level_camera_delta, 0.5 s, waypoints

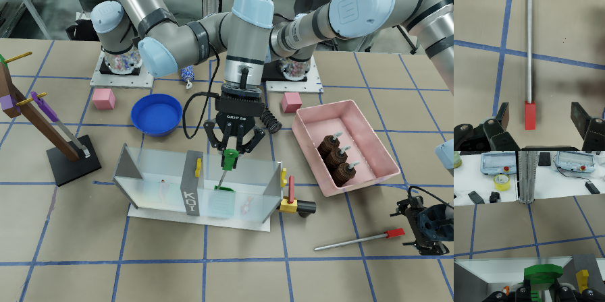R 37 495 257, -9 77 -63, -99 -4 10, 23. L 532 681 157, -7 99 9, -20 -10 97, 74. Camera 796, 6 87 50, 100 -7 0

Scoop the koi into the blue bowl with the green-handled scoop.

R534506497500500500478 L500500500500500500501
